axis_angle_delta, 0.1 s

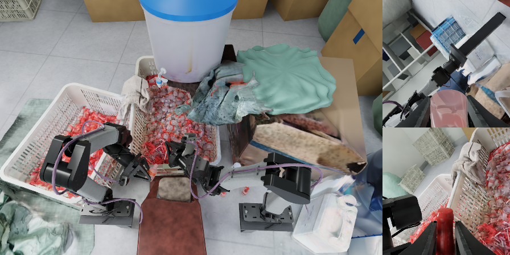R 209 77 556, 75 65 -14, 46 -65 -60, 16. L 95 149 497, -48 -79 -38, 67 -5 -74, 29. Camera -164 -1 1324, 50 0 -86, 3 -100 2

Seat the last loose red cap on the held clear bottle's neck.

right position: -1.2 -0.4 3.6; rotation: 0.98 0.03 -0.19 13.5; gripper: 0.0
left position: 0.0 0.0 0.0; gripper: 0.0
